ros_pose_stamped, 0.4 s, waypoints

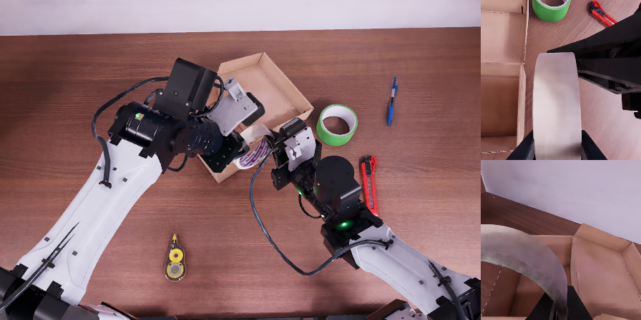R 353 -40 211, 81 56 -20, 57 -82 0, 8. L 321 18 243, 20 -55 -81, -80 -57 19, 25. Camera 37 11 902, 36 1 -93, -1 -100 -1
right_pose: {position: {x: 0.3527, y: -0.0400, z: 0.2108}, orientation: {x: -0.738, y: -0.231, z: -0.605, w: 0.188}}
right_gripper: {position: 0.0082}
left_pose: {position: {x: 0.3215, y: 0.0185, z: 0.2429}, orientation: {x: 0.858, y: -0.411, z: 0.220, w: 0.216}}
left_gripper: {position: 0.0252}

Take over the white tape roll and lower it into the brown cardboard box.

right_pose: {position: {x: 0.3520, y: -0.0382, z: 0.2126}, orientation: {x: -0.736, y: -0.234, z: -0.606, w: 0.193}}
right_gripper: {position: 0.0000}
left_pose: {position: {x: 0.3236, y: 0.0204, z: 0.2437}, orientation: {x: 0.860, y: -0.410, z: 0.222, w: 0.206}}
left_gripper: {position: 0.0000}
